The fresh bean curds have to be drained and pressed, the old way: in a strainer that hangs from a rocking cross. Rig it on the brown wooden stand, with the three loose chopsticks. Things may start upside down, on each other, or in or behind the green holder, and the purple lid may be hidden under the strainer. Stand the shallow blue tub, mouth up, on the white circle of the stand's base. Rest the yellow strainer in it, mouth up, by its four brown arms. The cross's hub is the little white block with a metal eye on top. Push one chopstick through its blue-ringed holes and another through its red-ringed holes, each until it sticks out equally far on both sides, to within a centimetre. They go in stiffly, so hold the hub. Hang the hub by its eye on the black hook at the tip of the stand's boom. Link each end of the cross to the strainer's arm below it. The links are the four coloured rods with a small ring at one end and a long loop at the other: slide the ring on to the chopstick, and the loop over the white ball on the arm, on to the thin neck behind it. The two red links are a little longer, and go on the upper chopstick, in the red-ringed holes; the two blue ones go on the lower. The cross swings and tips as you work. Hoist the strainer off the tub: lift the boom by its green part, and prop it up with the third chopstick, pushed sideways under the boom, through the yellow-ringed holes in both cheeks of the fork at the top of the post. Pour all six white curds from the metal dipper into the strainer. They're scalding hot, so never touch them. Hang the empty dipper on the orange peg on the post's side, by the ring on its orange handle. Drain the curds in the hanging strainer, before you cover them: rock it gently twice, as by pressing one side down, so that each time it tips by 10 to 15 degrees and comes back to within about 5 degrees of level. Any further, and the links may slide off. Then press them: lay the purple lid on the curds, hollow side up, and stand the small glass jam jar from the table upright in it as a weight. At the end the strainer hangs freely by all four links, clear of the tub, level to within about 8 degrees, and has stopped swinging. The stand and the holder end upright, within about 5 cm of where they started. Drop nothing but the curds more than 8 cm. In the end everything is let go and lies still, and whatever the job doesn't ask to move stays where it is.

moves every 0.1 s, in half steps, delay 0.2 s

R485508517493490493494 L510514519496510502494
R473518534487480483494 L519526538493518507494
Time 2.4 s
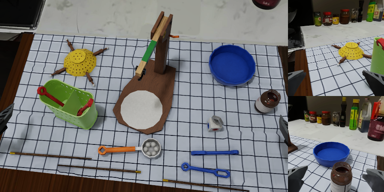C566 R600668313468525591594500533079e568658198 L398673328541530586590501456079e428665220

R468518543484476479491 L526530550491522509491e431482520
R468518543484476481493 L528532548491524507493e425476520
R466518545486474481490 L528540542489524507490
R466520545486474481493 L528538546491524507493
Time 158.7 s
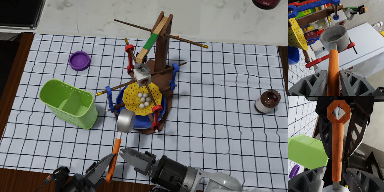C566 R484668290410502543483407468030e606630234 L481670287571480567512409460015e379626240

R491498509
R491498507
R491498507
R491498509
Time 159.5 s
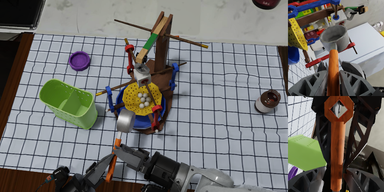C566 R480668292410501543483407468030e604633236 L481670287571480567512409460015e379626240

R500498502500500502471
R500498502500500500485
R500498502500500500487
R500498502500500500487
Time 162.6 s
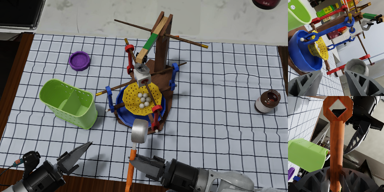C566 R492668284406501534485409461014e610623231 L465667295573510568536410474031e373596239

R569512490490494497490 L478470566492502525500e512426497
R569510510482498500490 L480472568490502525500e514438499
R568506524474502502490 L483478564488502527500
R560502539470506505490 L482478566490502527500
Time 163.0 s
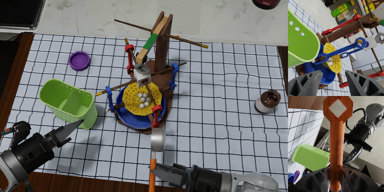C566 R504670280404504528486407465014e613614227 L459663308569530566552416483031e374580237

R552500546466508505490 L482480570492504527500
R544498548466508505490 L478486574492502527500
R542498551468508505490 L478488574492502527500
R539496553468510507490 L480492574490502527496
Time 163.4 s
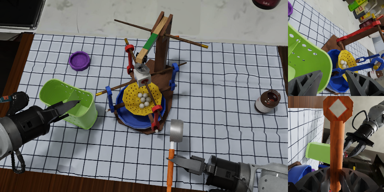C566 R516670287405507529489401489014e614609226 L454662321562551560568427492031e375577236

R537496555468510507490 L480496576490500527500
R535496555468510507490 L482500576492500525500
R533496557468510507490 L482504574490500525500
R529496556468508507490 L482508574490500525500
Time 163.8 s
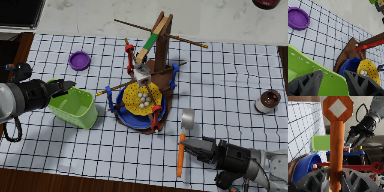C566 R523670297406510534495401516014e615608227 L449664334549569553582443498028e374590241

R527494556468510507490 L484508576492500523500
R527492558469510509490 L484516572492500521500
R525492556469510509490 L484522566492500521500
R525492558468510507490 L483530562490500523500
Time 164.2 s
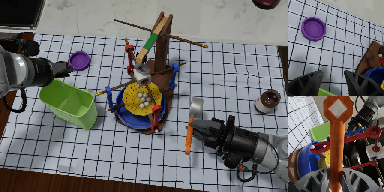C566 R529670308408514537502409541014e615608229 L445669347534583545592461502028e379617252

R523492558468510507490e495516510 L483534560490500523500
R521490560471510509490e495520514 L481536556490500521500
R521494554469510509490 L479540554490498521500
R519494555466510507490 L479542554490498521500
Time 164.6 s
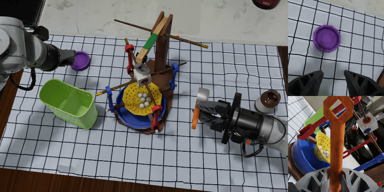C566 R534669319410519540511422562014e614610231 L441677359520591537597477504028e389627267

R517490559469510509490 L480542552490500521500e543486561
R513492559469510509490 L478542550490500521500e543476561
R511494559468510507490 L474542550490500523500
R507492560468510507490 L487524531493500513500
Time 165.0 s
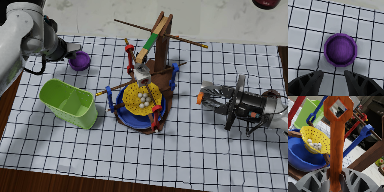C566 R538668330412524541521442579014e613613236 L437686369506595530600492505028e398628279

R503492560468510505490 L497504510
R495492561468510505490 L496496504e489472507
R487490563468510507490 Le487468507
R479492558472510504490e476526544 L488496503
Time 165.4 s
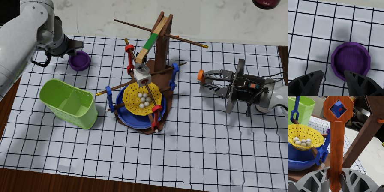C566 R540669341414532540529465589014e610616244 L435691374499597526600499505028e404626285

R476492550478508502490e475524538 L494496501
R477494538482506504490
R488496521490504503490 Le490474505
R490492519492502503490 Le491470507
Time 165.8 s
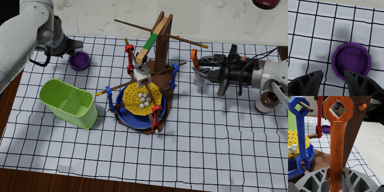C566 R536669351417539539536485592014e606620252 L434690374498597526600500505028e403623286

R490496521488502503490 L494496503
R486494521490502503490
R489496517492502501490
R491496513494502501490 Le494474504
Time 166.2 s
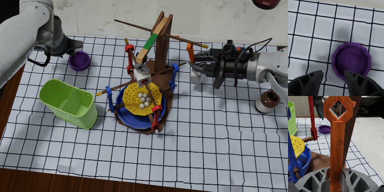C566 R534669355417541537538493592014e603621256 L434690374498597526600500505028e402620286

R491496513494502503490 Le493472507
R493498513494502503490 L494498501
R493498513494502501490
R493496511
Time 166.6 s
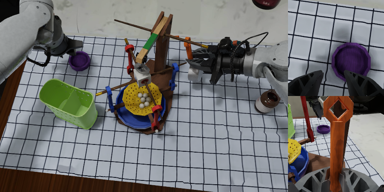C566 R533669357418543537539498592014e602621259 L434690374498597526600500505028e401617287

R493494507
R496496502 Le498484504
Le498486504
hold
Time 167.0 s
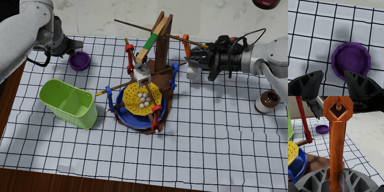C566 R532669359418544536540499592014e601621260 L435690374499597526600500505028e401617287

hold
hold
R494498503500504502490 L501518506
R490498505502506502490 L499534512500504500500
R488500503502506500490 L495544510500506500500
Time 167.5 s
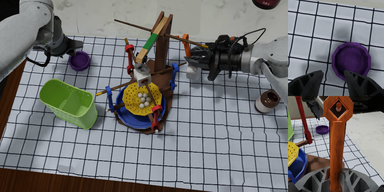C566 R531668359418544537541500591014e600621261 L435691375499596526600500505028e401616288

R490500505502508500490 L495548506498506500500
R494498501 L494538504e515496513
L498528502e511490511
R500502500 L495516506
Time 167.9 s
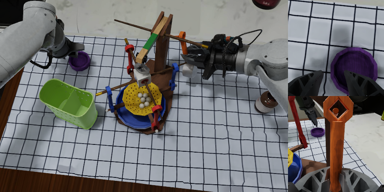C566 R529668361420543541545498589014e601622260 L434698377501596527600499501028e404618289

R494504503 L497516506
R490506503 L498510504
R490508503 L498506500
R492510505 L500504498500498500472e501484506
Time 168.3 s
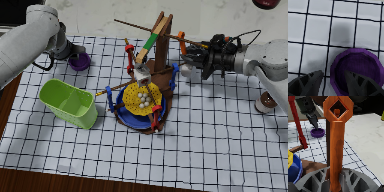C566 R528668361420542542545498589014e600622260 L434702378500596526600499501028e406617290

R490508505 L498504498500498502472e501482508
R490508503 L494498503500502504487
R490510503 L498498502500502500495
R490510505 L500500500500500500495
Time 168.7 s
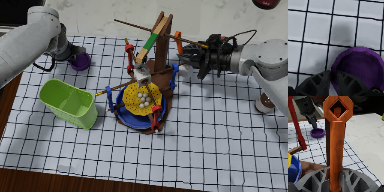C566 R526669362420542542545499589014e599623261 L434702378499596526600500501005e406615291

R488510505 L498502500500498500495
R486508505503500508490
R484506505507500515490 Le501480506
R488510505505500516490 Le503480508
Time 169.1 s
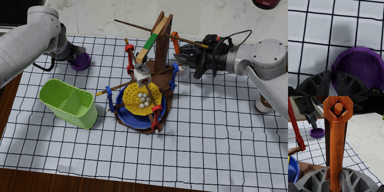C566 R524670363419541542545498589014e598624262 L434702378500596526600500502005e406615291

R490508503505500514490 L494498501
R490506503505500512490
R490506503503500512490
R490504505503500514490
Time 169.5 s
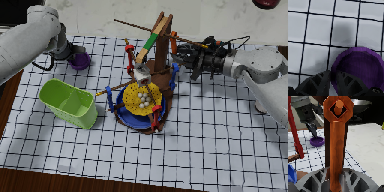C566 R521671364415530543545499589014e595628263 L434702378499596527600500502005e406613292

R490506505505502514490
R494506503503502506490 Le503484506
R498506498 Le503486506
L496498502
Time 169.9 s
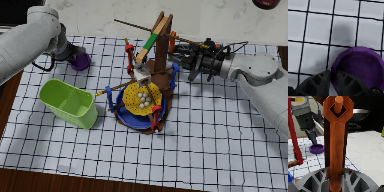C566 R519671365413522544545500589014e593631264 L434703378500596526600499502005e406612292

hold
hold
hold
hold
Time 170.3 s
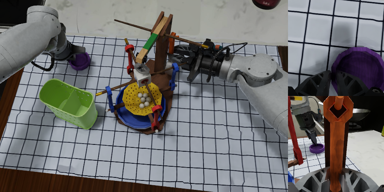C566 R519672365413522545546500589014e593631263 L434702378500596527600500502005e406611292

hold
hold
hold
hold
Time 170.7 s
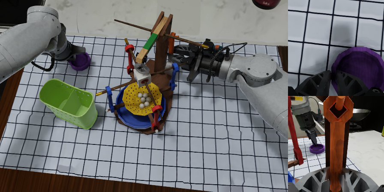C566 R519672365413522545546500589014e593631263 L434702378500596526600500502005e406611292

R502500500500500500514 L502470498500502498495
R500500500500500500505 L504440496498502496495
L504424500500502496495
R500500500500500500509 L517438491499510484495
R498500500500500500512 L526456478496518472495
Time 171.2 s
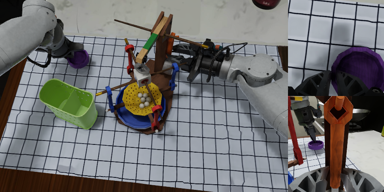C566 R519672365413522545546500589020e593631263 L434695377501597525600499501005e404608291

R498500500500500500506 L522468472493518470495
L524470472491516471495
R525494488 L524472472491516471495e485472491
R548488474 L520472474493516468495e492452499
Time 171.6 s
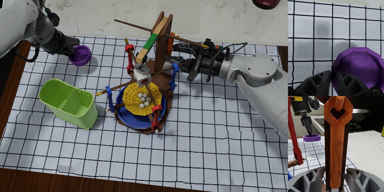C566 R519672365413522545546500589030e593631263 L440687372523595519597479490005e399604288

R559492461 L510476473494518472495
R548496452500500502500 L508476473492516475495
R533504441500498502494 L514478471492516473495
R525510436500498502494 L514478473492516475495
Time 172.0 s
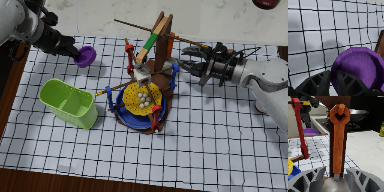C566 R527670359413521545546500589030e599629257 L446680366548587510587455479005e397598288

R512514431500498502491 L518478470492516473495e511492509
R504516429500498502494 L518478470492516473495
R488516431498498502490e518498452 L516478473492516473495
R478518434498498502492e512502457 L520478472491516471495
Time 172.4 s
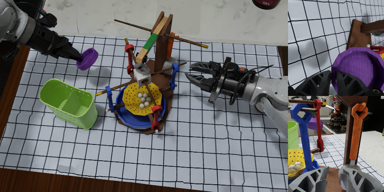C566 R531671346412519544544499590021e605626248 L451674360566575497571436472005e399596289

R465516439500496502492 L508496481495510486495
R457518443500496502500 L498508496
R452516456498496504492 L498506498e511486507
R455516468498498502495 L498504498e511484507
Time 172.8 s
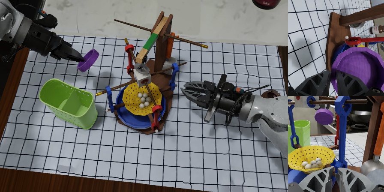C566 R526674334411518542543499590007e607626240 L455670356576564488558425468005e402597291

R460510477 L494504497
R475504484
R479506492500498502500
R478506496
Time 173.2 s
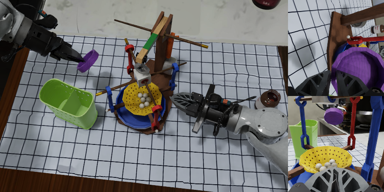C566 R518676328411517542542500591000e607627239 L454670356576564488558425468005e403596292

R475506494500498502500 Le511486507
R480506496 Le513484509
R484506497
R488504497
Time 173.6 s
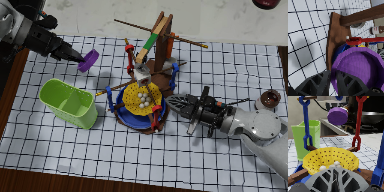C566 R514677327410516541541499591000e606629239 L454671356576564488558425469005e404595293

R488504497
R486504495
R484504495500498502500
R490504497e494514499 Le511488507
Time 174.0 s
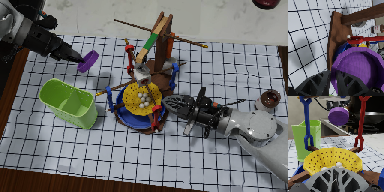C566 R512678327410516541541499591000e605630240 L454671356576564488558425469005e404594293

R496502498 Le511490507
L496504498
hold
hold
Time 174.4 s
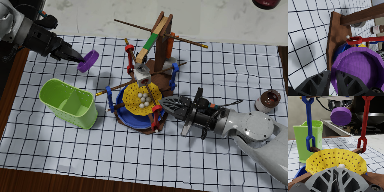C566 R511678326410515540541499591000e605631239 L454671356576564488558425468005e405593294

hold
hold
hold
hold
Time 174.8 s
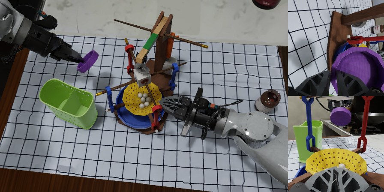C566 R511678326410515540541500591000e605631239 L454671356576564488558425469005e405593294

hold
R494506503
R491510507
R489512509
